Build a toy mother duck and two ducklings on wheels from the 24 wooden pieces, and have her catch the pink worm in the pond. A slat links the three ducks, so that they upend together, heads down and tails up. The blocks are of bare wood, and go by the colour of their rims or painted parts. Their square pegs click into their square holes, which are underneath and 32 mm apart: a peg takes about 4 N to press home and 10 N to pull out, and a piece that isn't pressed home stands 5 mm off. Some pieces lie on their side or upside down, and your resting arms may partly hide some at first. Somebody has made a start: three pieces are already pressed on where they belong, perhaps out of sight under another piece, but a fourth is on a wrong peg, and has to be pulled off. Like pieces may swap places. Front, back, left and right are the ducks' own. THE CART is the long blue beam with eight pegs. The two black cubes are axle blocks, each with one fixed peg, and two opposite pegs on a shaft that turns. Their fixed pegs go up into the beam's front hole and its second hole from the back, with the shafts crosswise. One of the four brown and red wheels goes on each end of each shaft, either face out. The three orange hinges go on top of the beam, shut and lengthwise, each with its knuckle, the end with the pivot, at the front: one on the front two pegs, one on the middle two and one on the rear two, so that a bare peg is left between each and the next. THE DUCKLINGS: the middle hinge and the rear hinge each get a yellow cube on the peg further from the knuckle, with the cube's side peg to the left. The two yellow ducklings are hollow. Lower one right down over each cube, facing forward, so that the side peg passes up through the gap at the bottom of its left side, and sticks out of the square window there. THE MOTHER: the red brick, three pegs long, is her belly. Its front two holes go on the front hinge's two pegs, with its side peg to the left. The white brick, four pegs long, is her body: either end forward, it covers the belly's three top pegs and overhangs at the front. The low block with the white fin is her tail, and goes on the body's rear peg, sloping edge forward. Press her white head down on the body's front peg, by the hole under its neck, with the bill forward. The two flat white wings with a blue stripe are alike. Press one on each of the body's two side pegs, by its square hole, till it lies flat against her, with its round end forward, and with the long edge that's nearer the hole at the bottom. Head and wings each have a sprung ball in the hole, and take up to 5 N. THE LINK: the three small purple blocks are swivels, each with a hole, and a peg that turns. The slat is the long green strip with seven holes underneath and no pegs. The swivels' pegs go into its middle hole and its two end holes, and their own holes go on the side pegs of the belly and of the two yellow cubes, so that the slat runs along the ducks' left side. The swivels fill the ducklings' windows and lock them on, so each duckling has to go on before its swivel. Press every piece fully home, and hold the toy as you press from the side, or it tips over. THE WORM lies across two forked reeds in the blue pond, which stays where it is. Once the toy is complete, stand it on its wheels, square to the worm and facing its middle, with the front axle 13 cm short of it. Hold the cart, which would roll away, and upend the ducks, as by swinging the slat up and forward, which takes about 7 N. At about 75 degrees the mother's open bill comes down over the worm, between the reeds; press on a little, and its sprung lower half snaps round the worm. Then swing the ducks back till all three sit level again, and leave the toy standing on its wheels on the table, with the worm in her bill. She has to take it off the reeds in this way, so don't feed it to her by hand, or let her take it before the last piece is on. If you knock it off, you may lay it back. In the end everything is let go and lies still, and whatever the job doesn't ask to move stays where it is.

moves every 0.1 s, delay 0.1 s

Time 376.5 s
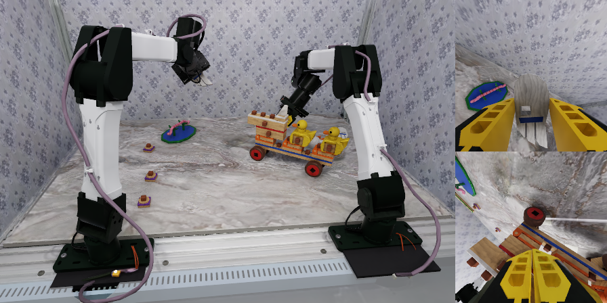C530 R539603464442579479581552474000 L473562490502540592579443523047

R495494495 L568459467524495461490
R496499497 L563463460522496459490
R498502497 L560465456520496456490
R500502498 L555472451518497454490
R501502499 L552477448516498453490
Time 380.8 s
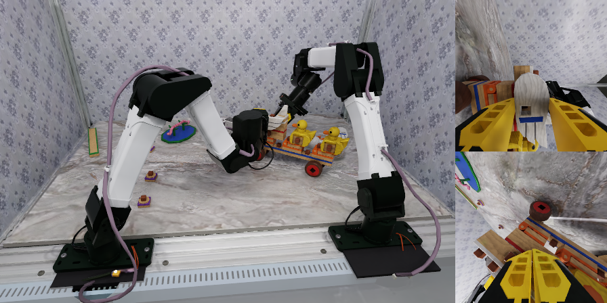C530 R538601462440577478580555474000 L523592453524497597498400497047

R498498499 L501504500
R499496502503500501500 L501503500
R499495502503500501500 L501502500
R499494501503500501500
R499494501
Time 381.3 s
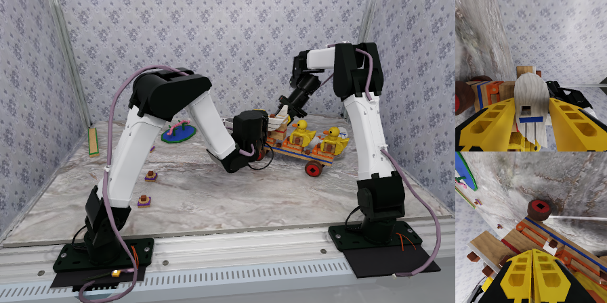C530 R537602461440577477580554474000 L523593454524499597499400499047

R499495501
R499497501
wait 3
L502499500
L502499500
L502499500
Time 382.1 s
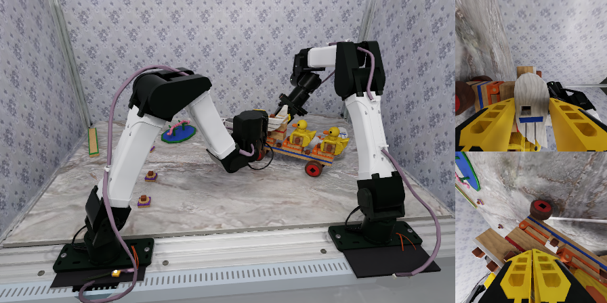C530 R537601462440577478580555475000 L523593454524499597499400499047

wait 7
L502500500
L503500500500501501490
L503501499
L501501499
hold
